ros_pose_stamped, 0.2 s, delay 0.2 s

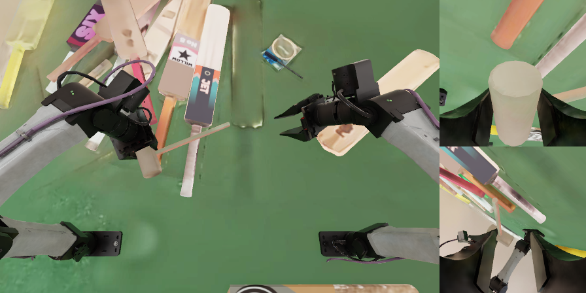R 315 -171 182, 26 56 -79, -78 -36 -51, 43. L 250 210 150, 15 -2 -99, 43 -90 8, 50. Camera 61 3 731, 33 0 -95, 0 -100 0
right_pose: {position: {x: 0.3151, y: -0.1707, z: 0.1822}, orientation: {x: -0.823, y: 0.466, z: 0.028, w: 0.323}}
right_gripper: {position: 0.0434}
left_pose: {position: {x: 0.2502, y: 0.2098, z: 0.1504}, orientation: {x: 0.972, y: 0.223, z: 0.069, w: 0.026}}
left_gripper: {position: 0.0496}

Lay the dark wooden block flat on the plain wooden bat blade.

right_pose: {position: {x: 0.2949, y: -0.0605, z: 0.1569}, orientation: {x: -0.854, y: 0.482, z: 0.038, w: 0.190}}
right_gripper: {position: 0.0433}
left_pose: {position: {x: 0.2774, y: 0.0818, z: 0.1166}, orientation: {x: 0.960, y: 0.257, z: 0.091, w: 0.059}}
left_gripper: {position: 0.0066}
